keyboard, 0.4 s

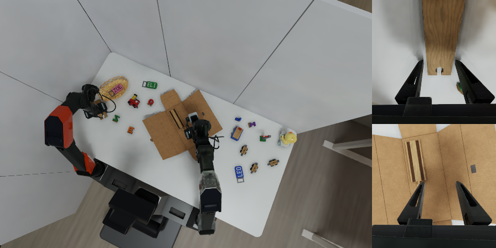R 34 1002 210, -22 75 63, 94 0 33, 51. L -476 1090 285, 0 100 0, 90 0 45, 51. Camera 1103, 0 98 20, 100 0 0

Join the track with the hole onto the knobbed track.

R> a1 r9 s2 k1 e4 j6 z7 L> d1 r11 e1 x22
